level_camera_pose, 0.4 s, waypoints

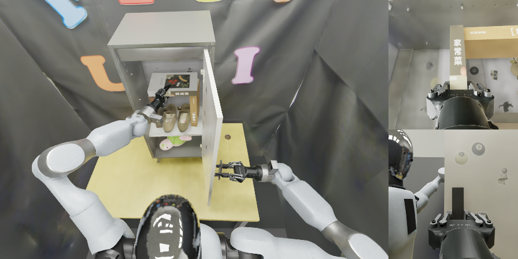R 84 725 361, -99 -17 0, 0 0 100, 30. L -148 637 812, 44 -1 90, 1 100 1, 37. Camera 1250, -2 78 63, 100 2 0
R521681340401483500500500600030 L463659453544499590501600501037

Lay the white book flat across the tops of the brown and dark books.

R521681340401483500500500600000 L463660453544500590501600500066
